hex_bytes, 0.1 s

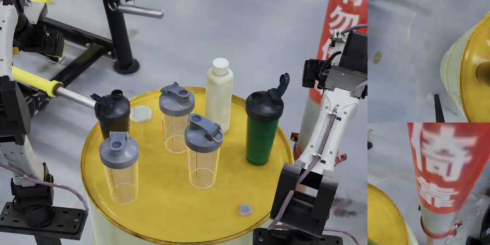R 349 733 936, 13 53 84, 99 0 -15, 94. L -358 733 1026, 6 88 47, 99 0 -12, 94. Camera 1043, 0 69 73, 100 0 0

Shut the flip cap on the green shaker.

8257D77F080A80081F5C1800800800800800800000
